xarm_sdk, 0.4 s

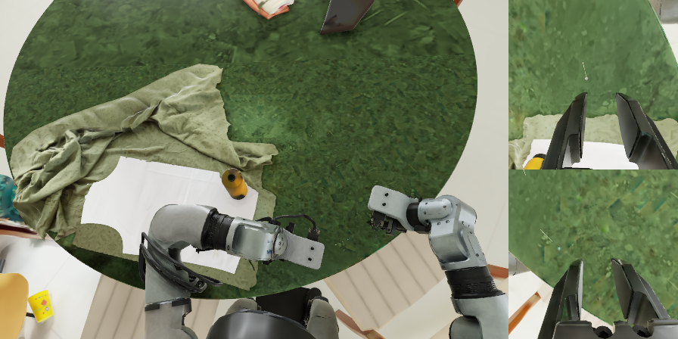R 315 -173 71, 8 48 -87, 98 -20 -3, 26. L 211 8 59, 6 -23 -97, -99 11 -8, 27. Camera 150 10 712, 33 16 -93, 20 -98 -9
right.set_servo_cartesian([315.0, -173.1, 70.9, -178.2, -29.1, 77.4])
right.set_gripper_position(275)
left.set_servo_cartesian([211.2, 8.0, 58.9, -175.2, -12.6, -97.3])
left.set_gripper_position(277)

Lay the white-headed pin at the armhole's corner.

right.set_servo_cartesian([317.3, -186.6, 71.2, -178.9, -29.8, 77.7])
right.set_gripper_position(269)
left.set_servo_cartesian([219.9, 0.9, 47.7, -177.5, -8.5, -92.1])
left.set_gripper_position(273)
